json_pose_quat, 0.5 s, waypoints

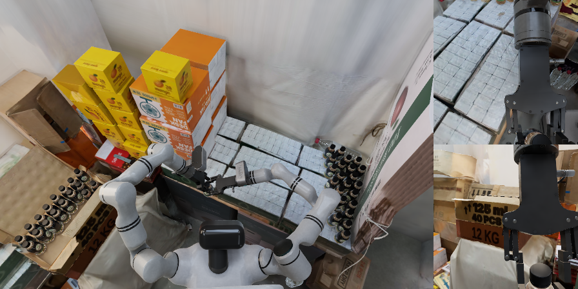R 337 34 203, 0 92 -39, 100 0 0, 41. L 336 43 238, 0 -47 -88, -100 0 0, 46. Camera -141 -12 1303, 54 1 -84, -3 -100 -2
{"right": {"position": [0.337, 0.034, 0.203], "rotation": [0.389, -0.591, -0.590, -0.389], "gripper": 0.041}, "left": {"position": [0.336, 0.043, 0.238], "rotation": [0.172, 0.686, -0.686, 0.172], "gripper": 0.046}}

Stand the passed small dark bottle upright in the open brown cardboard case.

{"right": {"gripper": 0.000}, "left": {"position": [0.336, 0.043, 0.234], "rotation": [0.172, 0.688, -0.684, 0.172], "gripper": 0.000}}
